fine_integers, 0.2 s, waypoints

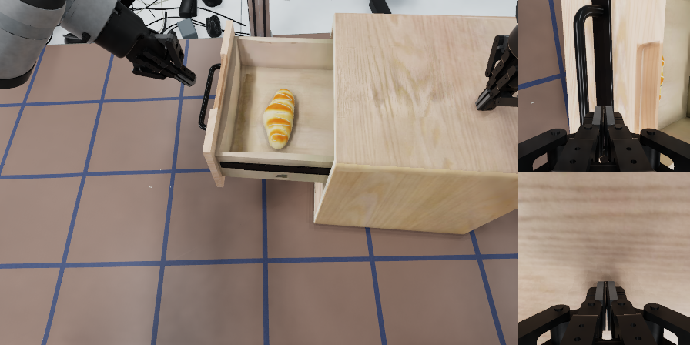R 478 -397 351, 1 0 -100, -100 3 -1, 1. L 591 101 315, -10 -64 -76, -10 -75 65, 1. Camera 165 -47 791, 42 3 -91, -3 -100 -5
47755,-39666,35094,-21917,22478,-107,140,59091,10083,31499,24270,-1676,-804,138

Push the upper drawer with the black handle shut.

47638,-39753,34195,-21893,22439,-23,40,58486,8282,28317,23461,-1364,-608,2
